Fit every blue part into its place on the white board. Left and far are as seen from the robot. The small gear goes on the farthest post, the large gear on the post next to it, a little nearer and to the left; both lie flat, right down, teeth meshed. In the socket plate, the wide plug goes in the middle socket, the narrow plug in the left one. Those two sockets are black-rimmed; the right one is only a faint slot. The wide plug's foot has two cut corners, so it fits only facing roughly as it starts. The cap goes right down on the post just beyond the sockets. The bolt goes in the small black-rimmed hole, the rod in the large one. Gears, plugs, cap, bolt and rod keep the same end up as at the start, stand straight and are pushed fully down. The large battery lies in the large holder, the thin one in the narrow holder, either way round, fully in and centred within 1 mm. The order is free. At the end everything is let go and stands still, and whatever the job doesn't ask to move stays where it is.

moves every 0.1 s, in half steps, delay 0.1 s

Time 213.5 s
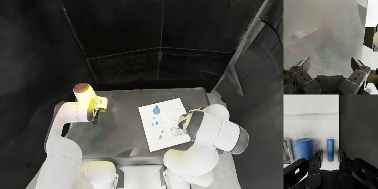C559 R594800348500600500598500522032e567643294 L427729347498600501503501400085e433648228

R500496500
R500496500
R500496500
R500496498
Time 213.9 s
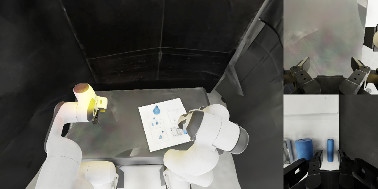C559 R594799348500600500598500522032e567643294 L427729347498600501503501400085e433648228

R500496498
R500496498
R500496498
R500496498
R500496498
R500496498
R500496498
R500496498
R500496498
R498496498
R498498498
R498500496
R497500496
R497500496
R498500496
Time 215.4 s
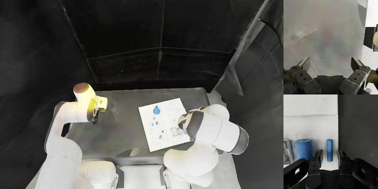C559 R594799349500600500598500522032e567643293 L427729347498600501503501400085e433648228

hold
hold
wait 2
R500500500500500500468
R500500500500500500468
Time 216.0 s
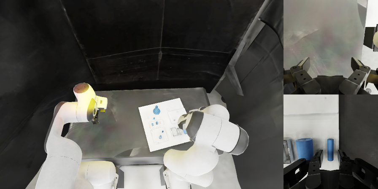C559 R594799348500600500598500522032e567643293 L427729347498600501503501400085e433648228

R500500500500500500468
R500500500500500500484
R500490500500500500487
R500480500500500500487
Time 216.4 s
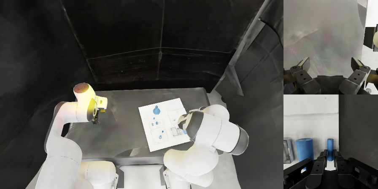C559 R594799348500600500598500522013e567642293 L427729347498600501503501400085e433648228

R500464500498500500487
R500452500
R480434496496498500490
R461420491
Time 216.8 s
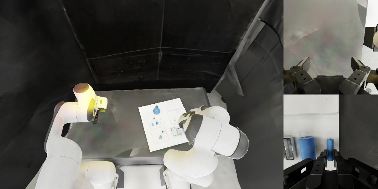C559 R594795348500600498598501522013e564641288 L427729347498600501503501400085e433648228

R433434486496498498490
R410450481
R410472479498498496490
R408494475498498498490
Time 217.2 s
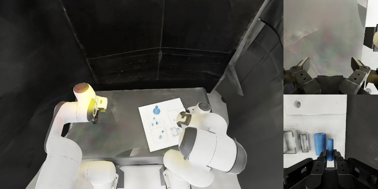C559 R587786346501600495597500523013e557639276 L427729347498600501503501400085e433648228

R414508478496498500490
R429512484
R443522491498500502490
R454528497498500502490
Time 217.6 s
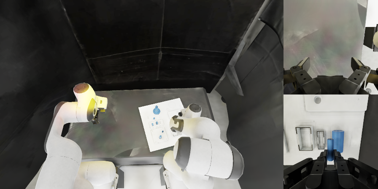C559 R575787341503600492597499525013e552639270 L427729347498600501503501400085e433648228

R462532501
R469530506
R475534509
R478536512
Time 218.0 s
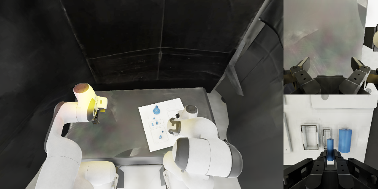C559 R573789340504600492597498525013e552639271 L427729347498600501503501400085e433648228

R482538514
R482538514
R484534512
R488534513
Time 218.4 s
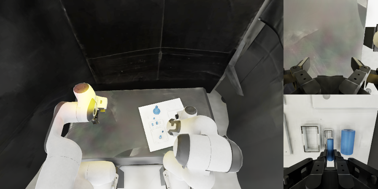C559 R572791339503600492597499525013e553639275 L427729347498600501503501400085e433648228

R490532513
R492528515
R492524513
R494520515
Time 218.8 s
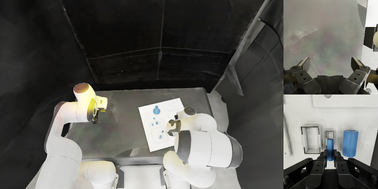C559 R571793339503600492597499525013e554639278 L427729347498600501503501400085e433648228

R494518515
R496516516
R496516516
R496514514
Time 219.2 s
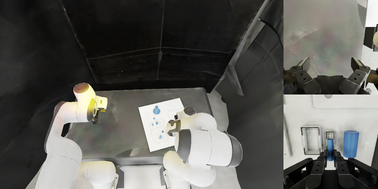C559 R571794340503600492597499525013e555639279 L427729347498600501503501400085e433648228

R497512510
R499508506
R500504504
hold
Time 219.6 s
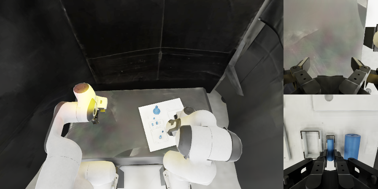C559 R570796341502600492597500524013e556640283 L427729347498600501503501400085e433648228

hold
R500496498
R500496496
R500496496
R500496496
R500496496
R500496496
R500496496
R500496496
R500496496
R500496496
R500496498
R500496498
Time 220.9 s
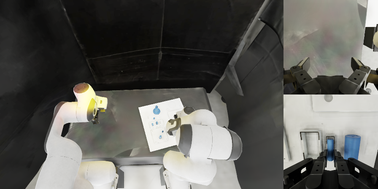C559 R570796341502600492597500524013e556640283 L427729347498600501503501400085e433648228

hold
hold
hold
hold
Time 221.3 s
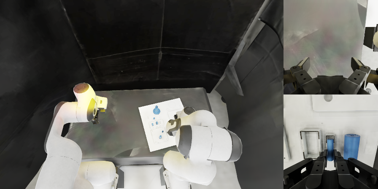C559 R570796341502600493597500524013e556640282 L427729347498600501503501400085e433648228

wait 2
R498504500
R498506498
R498506500
R498508502
R497508506
R497510508
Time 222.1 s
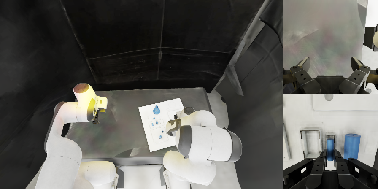C559 R570796341503600492597499525013e556640282 L427729347498600501503501400085e433648228

R497510510
R499510512
R498510514
R498512516
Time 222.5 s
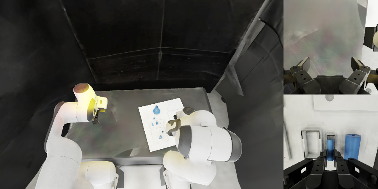C559 R570796341503600492597499525013e556640282 L427729347498600501503501400085e433648228

R498512518
R498512518
R500512516
R500512516
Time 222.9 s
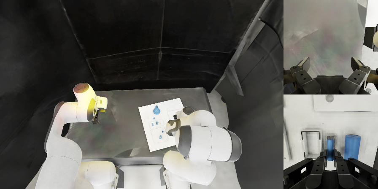C559 R570795341503600493597499525013e556640282 L427729347498600501503501400085e433648228

R500512514
R499512512
R499512510
R501510506
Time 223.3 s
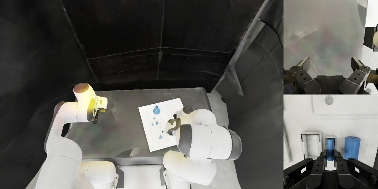C559 R570796343503600492597499525013e556640284 L427729347498600501503501400085e433648228

R502506504
R500500504
R500498504
R500496504
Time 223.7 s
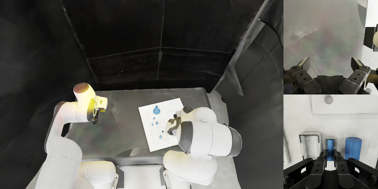C559 R570798343502600491597500524013e557640286 L427729347498600501503501400085e433648228

R500496504
R500496504
R500496502500500500514
R500496500500500500509
R500496500500500500509
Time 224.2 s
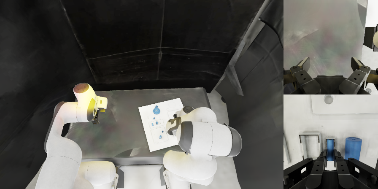C559 R570797343502600491597500524017e557640286 L427729347498600501503501400085e433648228

R500496498
R499486492
R497478488
R497462488
